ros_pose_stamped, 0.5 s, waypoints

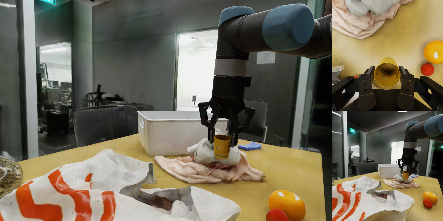R 363 13 173, 6 -4 -100, -95 -30 -5, 44. Camera 107 493 301, 68 -72 -12, -72 -69 4
pose: {position: {x: 0.3631, y: 0.0127, z: 0.1726}, orientation: {x: -0.807, y: 0.590, z: -0.035, w: 0.003}}
gripper: {position: 0.0439}

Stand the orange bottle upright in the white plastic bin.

pose: {position: {x: 0.5009, y: -0.0921, z: 0.2292}, orientation: {x: -0.809, y: 0.586, z: -0.038, w: 0.006}}
gripper: {position: 0.0038}
